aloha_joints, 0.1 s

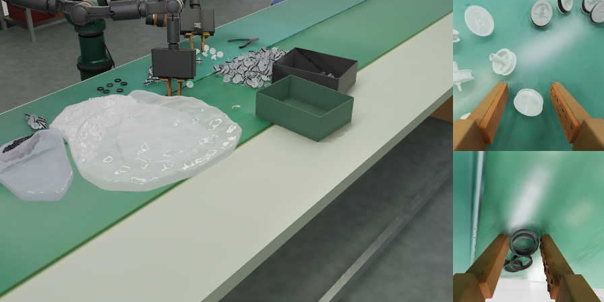R joints 163 -125 69 19 -4 -95 104, 597 -134 9, 16 -19 -97, 91 41 6, 24. L joints -87 -100 134 -135 8 103 -5, 406 185 23, 44 -42 -79, -55 -82 13, 34. Camera 1802 -1306 826, -55 65 -53, 77 64 0
[-1.522, -1.748, 2.338, -2.363, 0.136, 1.794, -0.094, 0.47, 2.852, -2.182, 1.207, 0.332, -0.066, -1.662, 1.823, 0.34]

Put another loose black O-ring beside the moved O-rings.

[-1.533, -1.753, 2.342, -2.367, 0.135, 1.813, -0.099, 0.45, 2.856, -2.182, 1.208, 0.339, -0.064, -1.673, 1.821, 0.28]
